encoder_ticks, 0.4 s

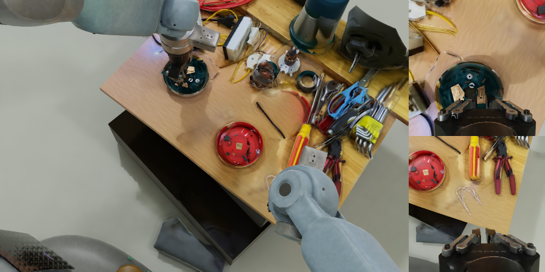R joints 32 34 -88 111 133 -35 51, 422 -229 133, 17 0 -98, 25 -97 5, 11. L joints -30 -82 120 -48 -77 27 39, 585 158 17, 0 0 -100, -96 -27 0, 15. Camera 154 -204 1098, 30 20 -93, 56 -83 0
2411,2433,1051,3313,3561,1645,2631,11,1707,1114,3418,1500,1177,2351,2493,15

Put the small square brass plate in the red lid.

2411,2433,1051,3313,3561,1645,2631,10,1645,1124,3361,1410,1056,2488,2387,10
